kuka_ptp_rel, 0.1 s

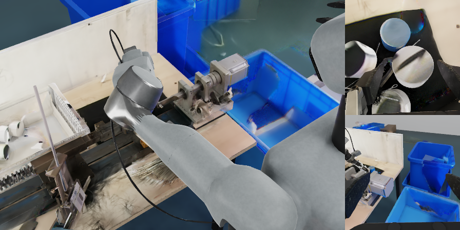R joints -115 36 107 112 67 -35 -42, 420 -457 392, 89 36 -27, 38 -93 -1, 100. L joints -35 -83 103 -50 -143 32 -5, 734 -13 57, 37 -31 -87, -35 -92 18, 74. Camera -205 541 1077, 56 -40 -72, -58 -81 0

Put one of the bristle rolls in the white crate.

L: PTP_REL {A1 0.05, A2 0.06, A3 -0.19, A4 -0.06, A5 -0.04, A6 -0.05, A7 -0.38}
L: GRIP(34.4)
